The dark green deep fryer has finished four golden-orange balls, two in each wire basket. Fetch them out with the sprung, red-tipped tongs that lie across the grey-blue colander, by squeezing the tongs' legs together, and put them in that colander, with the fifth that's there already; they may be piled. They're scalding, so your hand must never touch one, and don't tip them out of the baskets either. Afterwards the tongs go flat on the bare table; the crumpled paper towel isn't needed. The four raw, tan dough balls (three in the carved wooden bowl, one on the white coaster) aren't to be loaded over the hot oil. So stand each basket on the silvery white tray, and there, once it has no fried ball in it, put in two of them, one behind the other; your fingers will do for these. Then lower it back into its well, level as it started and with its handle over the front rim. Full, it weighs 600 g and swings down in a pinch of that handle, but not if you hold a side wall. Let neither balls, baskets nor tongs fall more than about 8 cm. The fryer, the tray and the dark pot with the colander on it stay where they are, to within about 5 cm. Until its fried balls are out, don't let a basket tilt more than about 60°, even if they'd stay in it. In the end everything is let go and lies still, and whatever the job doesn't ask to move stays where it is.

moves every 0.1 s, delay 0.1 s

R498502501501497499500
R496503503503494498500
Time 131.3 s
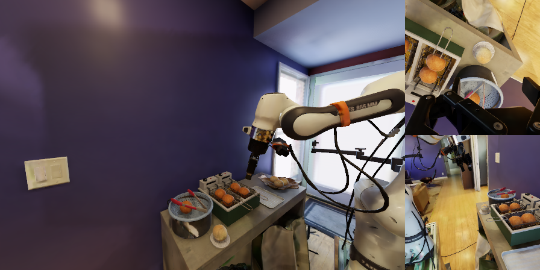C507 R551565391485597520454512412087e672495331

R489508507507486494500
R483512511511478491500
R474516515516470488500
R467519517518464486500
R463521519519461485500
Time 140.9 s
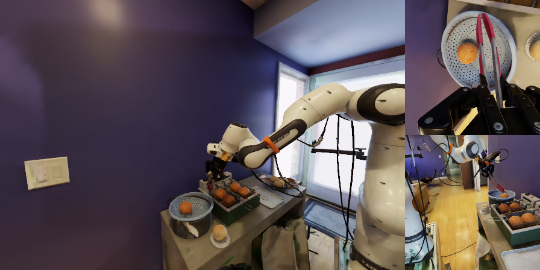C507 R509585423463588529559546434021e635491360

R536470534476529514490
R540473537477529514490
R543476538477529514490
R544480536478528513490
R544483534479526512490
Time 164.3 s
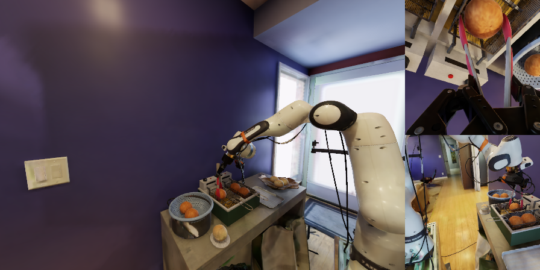C507 R525602475455588517461498408052e625500383

R500499497
R500499497
R500499498
R500499498
R500499498
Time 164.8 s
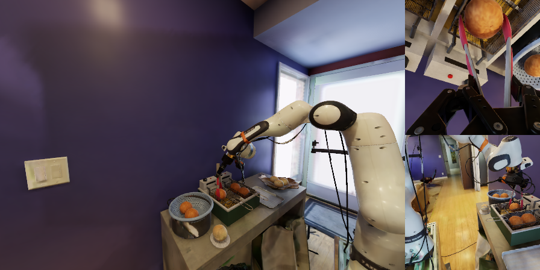C507 R525602475455588517461498408052e625500383

R500499498
R501499498
R501499499
R502499500
R502499500
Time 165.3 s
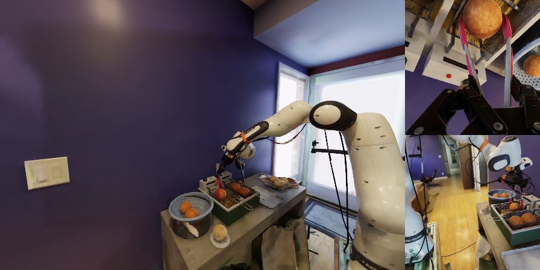C507 R525602474455588517462498408052e625500383

R502499500
R502499500
hold
hold
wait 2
R500500500500500500460
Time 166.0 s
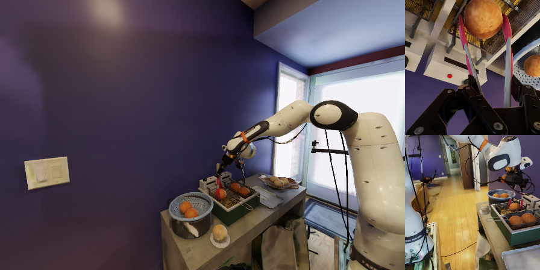C507 R526602474455588518461499408052e625500383

R500500500500500500460
R500500500500500500460
R499501500500500500460
R500501500500500500460
R500501500500500500460
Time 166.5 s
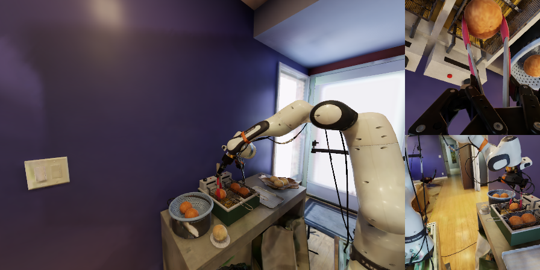C507 R526602474455587518461499408046e625500383

R500500500
R500500500
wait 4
R500493500
R500485500
R500464500
R500445500
R498430496
R496423493
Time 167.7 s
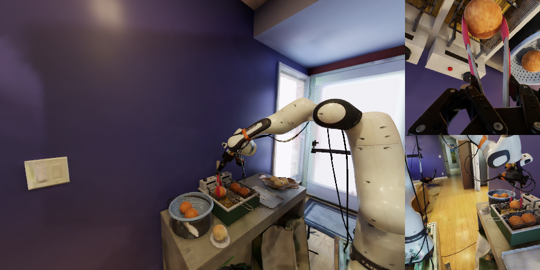C507 R525595474454587518462499407046e627498380

R491438482499499499490
R487457473498499498490
R487479474498499497490
R489493480498499497490
R494499490498500497490
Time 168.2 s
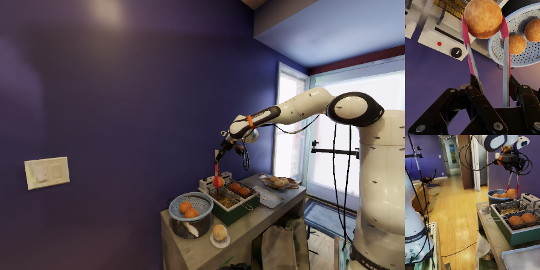C507 R521576466452587516465498406046e632494372

R499500498499501497490
R502499502499502498490
R502499503499502498490
R502498503499502498490
R501498503499502498490
R501498503
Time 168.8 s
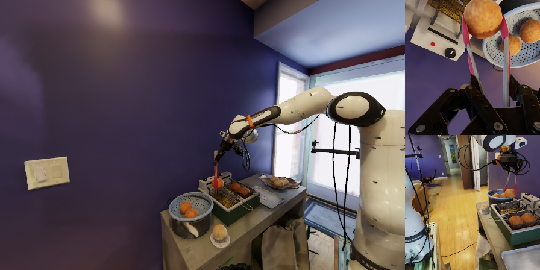C507 R520576463453587515466497406046e632494372

R500497503
R499496503
R499497503
R498498502
R498500501
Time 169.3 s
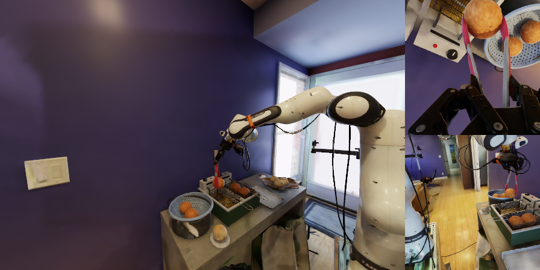C507 R521576464455588515464497407046e632494372

R498501500
R498502500
R498502501
R499502501
R499501502
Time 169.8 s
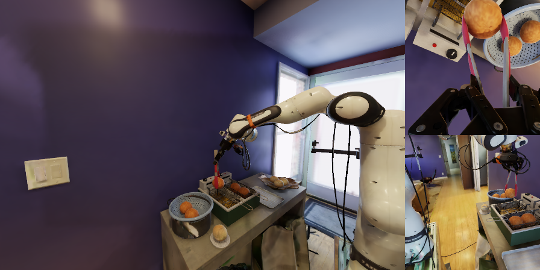C507 R520576464455588515465497406046e632494372

hold
hold
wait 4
R497501497501498500490
R493501494501496500490
R484502486501491500490
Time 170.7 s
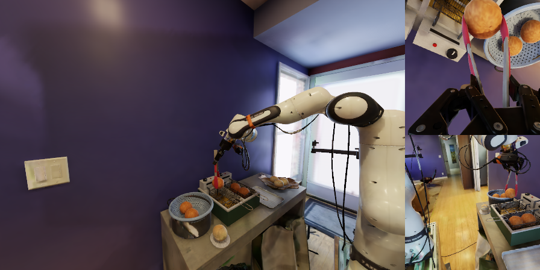C507 R520576464454588514465497406046e631495373

R475502479501486501490
R463504469501479501490
R453504462500474502490
R447504458499471503490
R445504458499470503490
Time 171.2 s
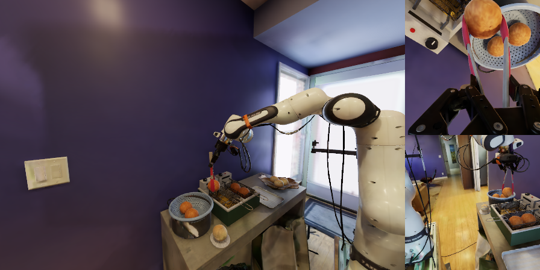C507 R510577454453588507484499401046e628496374

R450508464499473503490
R456512469499477503490
R468527479499483503490
R477541485499487503490
R486550492499492503490
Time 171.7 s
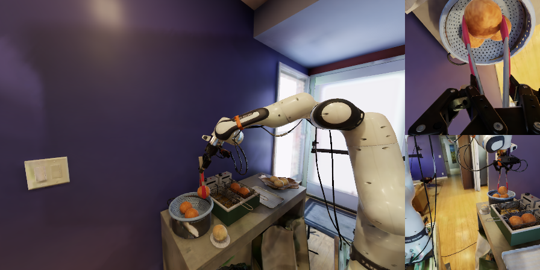C507 R495584441453588492514498401046e620501380

R490553497500495503490
R493547498500498503490
R495540497501499503490
R497528495501499503490
R500520495501499503490
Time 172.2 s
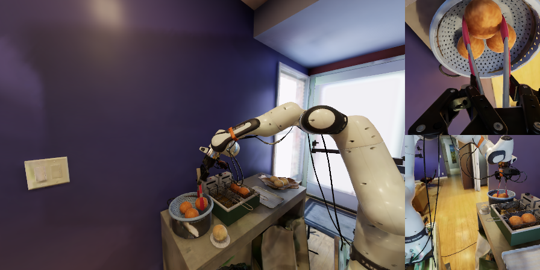C507 R492600442453587489517497401046e615505385

R503512496
R504507497
R504505497
R504504497
R504504497
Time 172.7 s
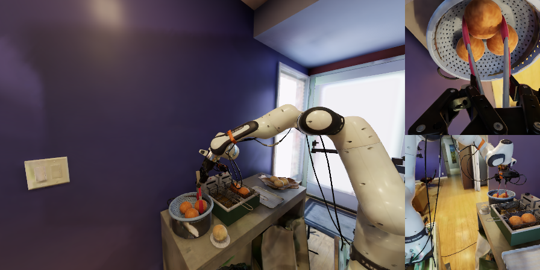C507 R491603441452587489517497402046e614506386

R504503497
R504501497
R504499497
R503497498
R503497498
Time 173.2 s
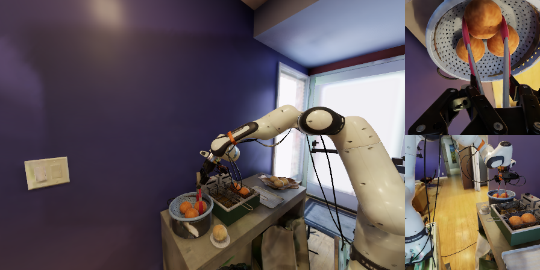C507 R491604441450586489518498402046e614506386

R502497499
R502498500
hold
hold
hold
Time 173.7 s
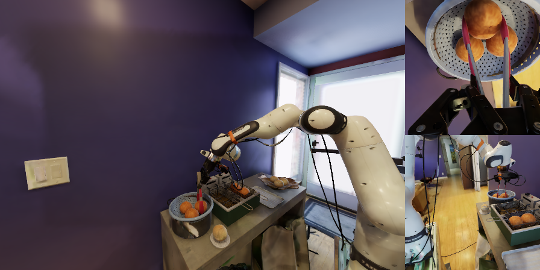C507 R492603440451586490518499402046e615505385

hold
hold
R499501500500500499514
R499501500500500499506
R499501500500500499506
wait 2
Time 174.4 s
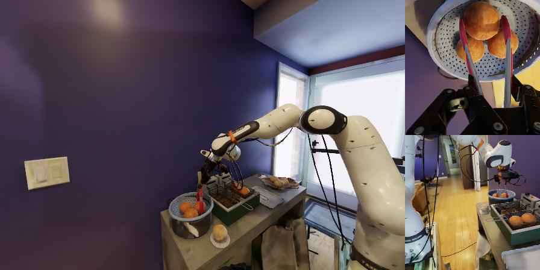C507 R492603441451586490518499402052e615505385

R499501499
hold
hold
hold
hold
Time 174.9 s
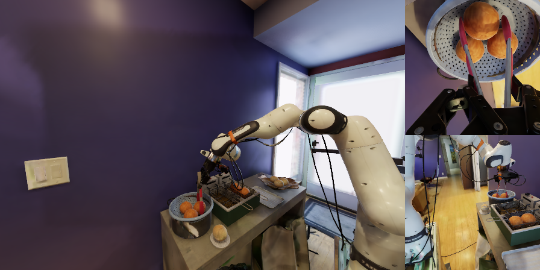C507 R492604440451587490518499402052e615505385

hold
R498500501
R498494501
R498488501
R499471501
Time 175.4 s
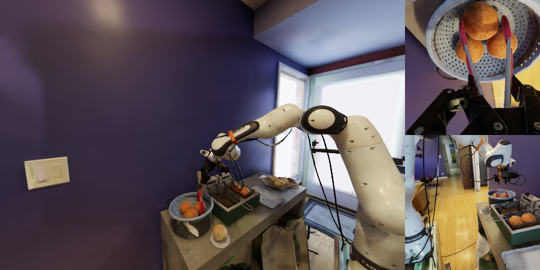C507 R492603441451587490518499402052e615505385

R500455500
R502440500
R504430500
R513437503500502500500
R522448506500504500500
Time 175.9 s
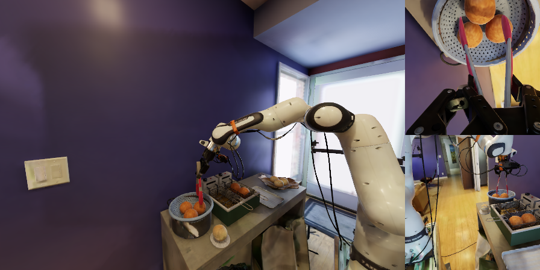C507 R492582441451587490517498402052e619502381

R541471514500507500500
R556488520500510499500
R575501526500513499500
R587507526499515499500
R593507525499516500500
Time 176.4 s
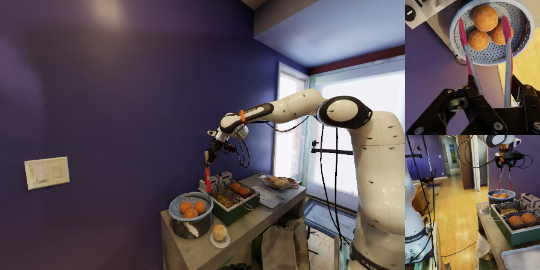C507 R510575451453588496505498400052e628496375

R594506524500516501500
R594505523501516502500
R592505524502516502500
R590505524503516502500
R588505525503515502500
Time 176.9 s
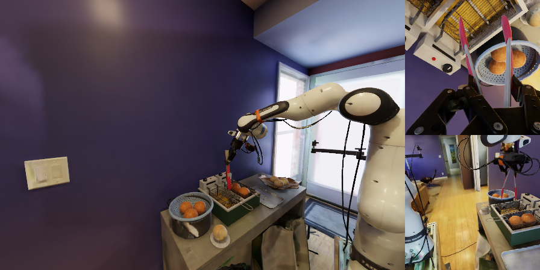C507 R542576463455589504484497401052e639492367

R579505522503514503500
R571504520503512503500
R557504516503510503500
R545503513504508502500
R530503509504505502500
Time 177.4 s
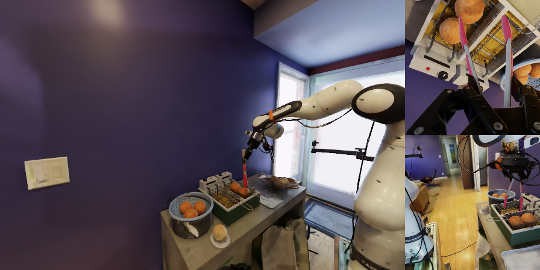C507 R573577473457590512465496406052e647490360

R520503506504503502500
R511502503504501502500
R506502501504500502500
R503502500504500502500
R502501500504499502500
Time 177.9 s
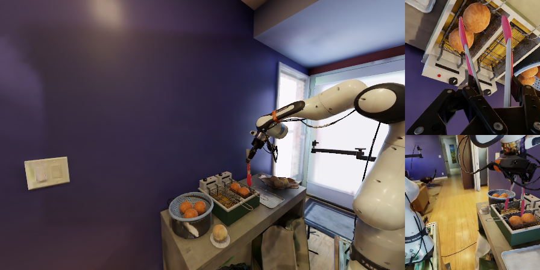C507 R577577475458590514462496408052e648490359

R502501501504499502500
R502501501504499502500
R501501500503499502500
hold
hold
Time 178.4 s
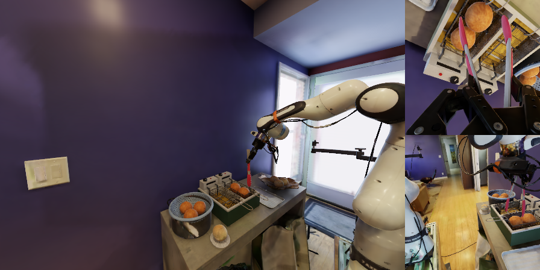C507 R578578475456589516463498407052e649490358

hold
hold
hold
hold
hold
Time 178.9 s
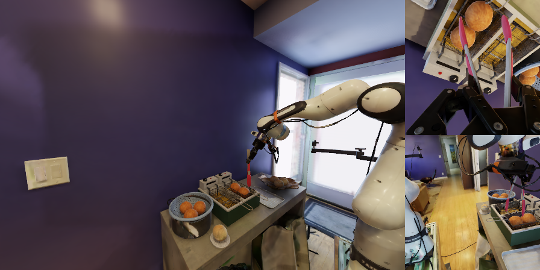C507 R578578475456588516463499407052e649490357

hold
R496502502
R491504503500501500500
R480508506501502499500
R470513509501503499500
R469522510500504499500
R471528510500504499500
R480531509499503499500
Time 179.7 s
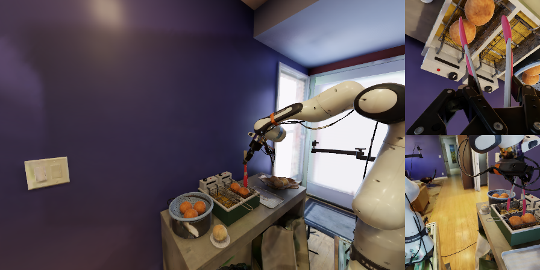C507 R570581476457588519462502407052e646490360

R488531507499503500500
R493528505
R496526503
R497525502
R496525501
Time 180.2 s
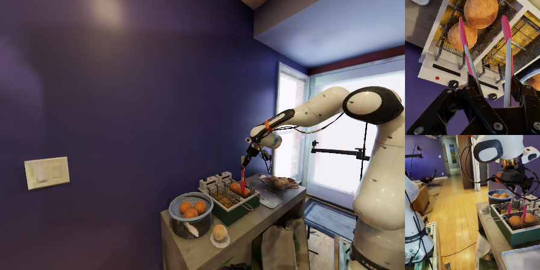C507 R569591477457588520459501409052e643491365

R496527500
R496529500
R496525500
R496521501
R495513501
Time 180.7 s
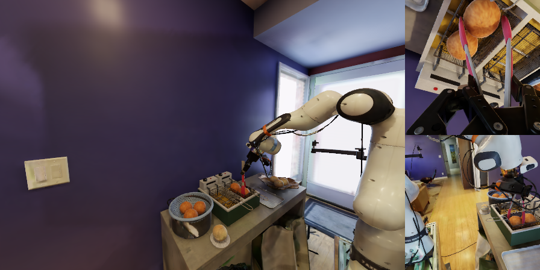C507 R570599477457588520459501409052e641492369

R495508501
R494504501
R494503501
R494503500
R494503500
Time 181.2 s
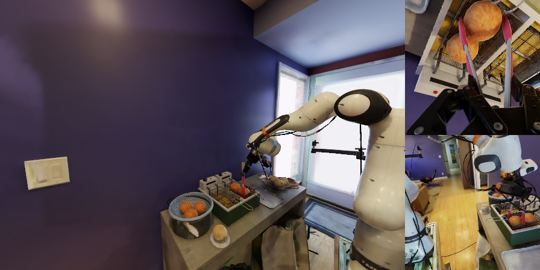C507 R570601477457588520459501409052e641492370

R495503501
R497503502
R499502502
R499501502
hold
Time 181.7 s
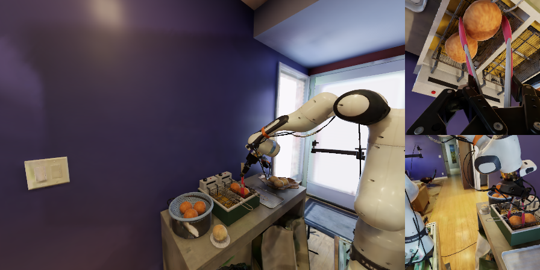C507 R569602477457588520460501409052e640492370

R499499501
R499498501
R499498501
hold
hold
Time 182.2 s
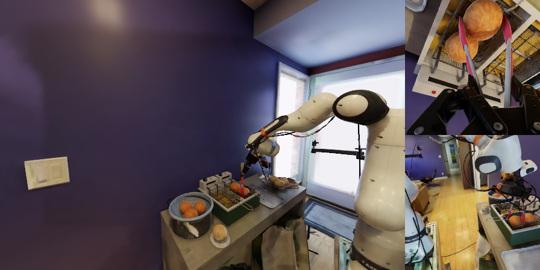C507 R568602477457588520459501409052e640492371

hold
hold
hold
R501500499499500500460
R500500499499500500460
R500500499499500500460
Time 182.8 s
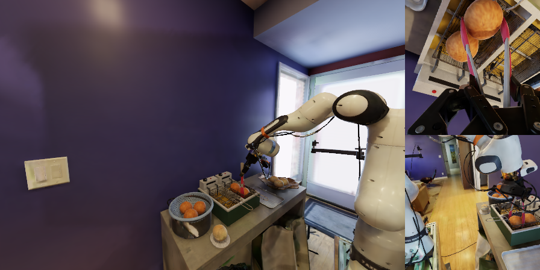C507 R568602477457588520459501409047e640492371

R500500499499500499460
R500500499500500499460
R500500499500500499460
hold
hold
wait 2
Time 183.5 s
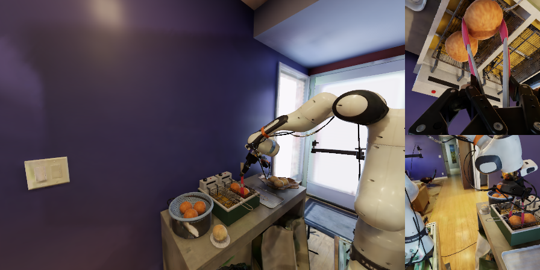C507 R568602477457588520460501408046e640492371

hold
hold
R501493500
R501485500
R501465500
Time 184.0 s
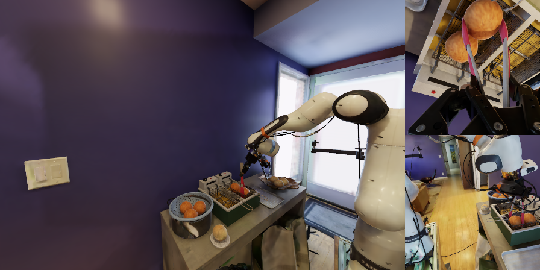C507 R568602477458589520460501408046e640492370

R501445500
R498428499
R496420497
R480433491500500502490
R464450487
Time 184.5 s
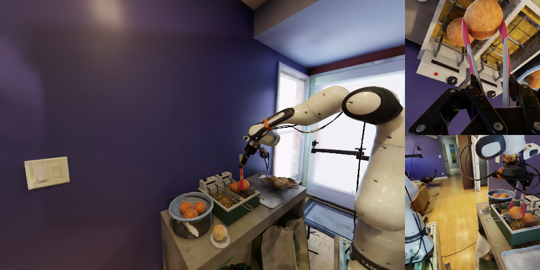C507 R566584477458589519460501408046e643491365

R439474481499498501490
R419491477
R410500477499497501490
R409503481
R421502490500499502490
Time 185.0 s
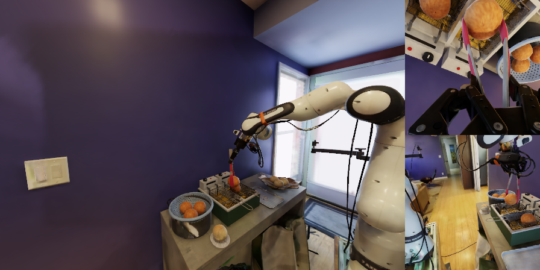C507 R543576467458590516463499407046e640491365

R433500497
R452498503
R465496506
R478495508502500503490
R486494508502500503490
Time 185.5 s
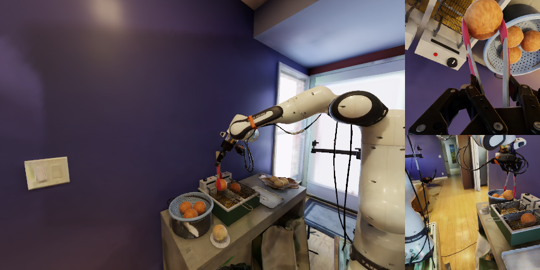C507 R523578462459590514464498407046e633494371

R491493507502500502490
R492494506
R493494505
R494495504
R494496503
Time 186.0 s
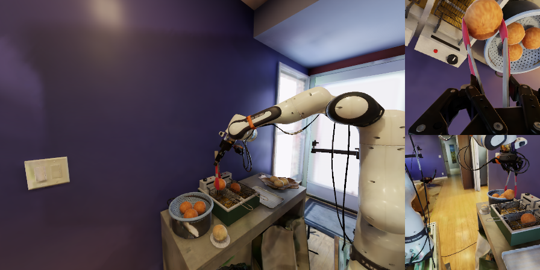C507 R522577463458590514464498407046e632494373

R495497502
R497499501
hold
hold
hold
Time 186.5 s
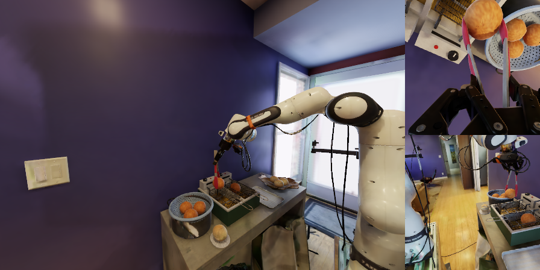C507 R520576464457589516464499407046e631495373

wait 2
R497500495
R494500490
R484501478500500501490
R477502467
R466504451500499501490
R460507439
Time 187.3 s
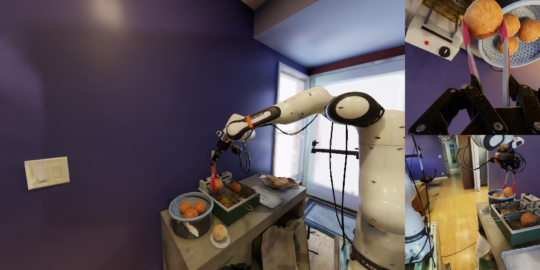C507 R514576458456588515464498407046e630495372

R458508434500498500490
R459508435
R467513447
R474517458501500500490
R485530475
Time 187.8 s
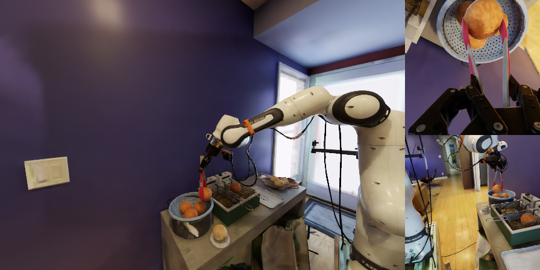C507 R496577433455588513467497406046e626495369

R493540486
R501543496
R504542500
R506532502
R506522501
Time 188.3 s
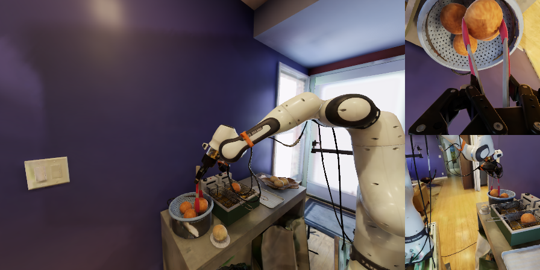C507 R492590428454588513467497406046e622497372

R506512501
R507505501
R507504500
R507503500
R507503500
R507503500
R507503500
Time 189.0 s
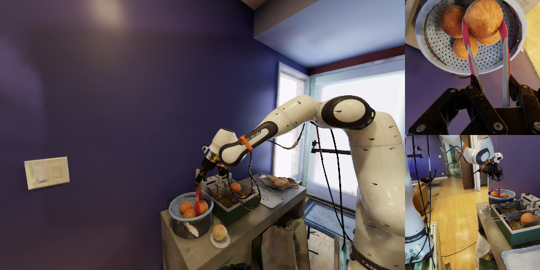C507 R492594428454588514467497406046e620498373

R506502500
R506501499
R505500499
R504500499
R504500500
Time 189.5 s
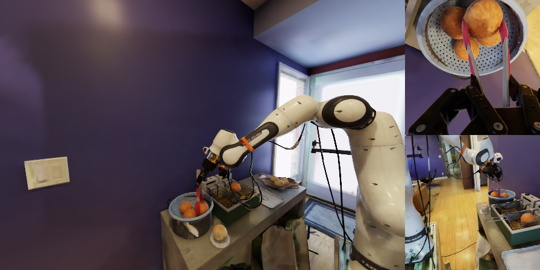C507 R492595428454588514466498406046e621498373

R503500500
R503500500
R502500500
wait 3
R501500500499500500514
R501500500499500500507
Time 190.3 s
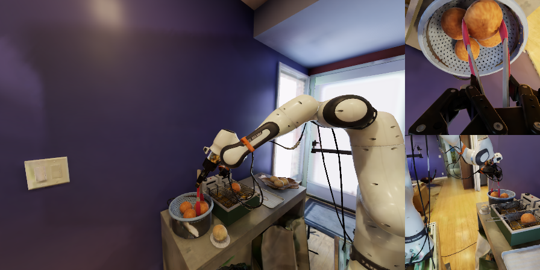C507 R493595428454588514466498406046e621498372

R501500500499500500507
hold
R500502499
R499502499
R499502499
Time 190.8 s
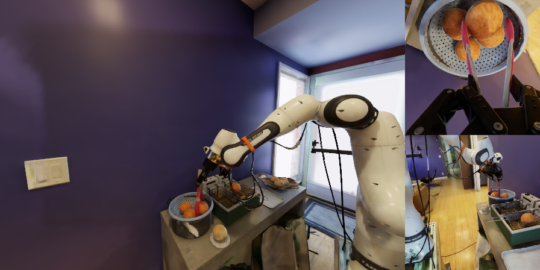C507 R494594428455588515466498406052e621498372

R499501499
R499501499
R498501499
R498501499
R498501499
R498495499
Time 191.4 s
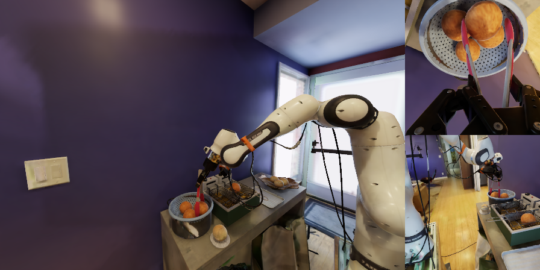C507 R494594428455588514465497406052e622497372

R498490499
R498473500
R497457501
R500444504
R504438508
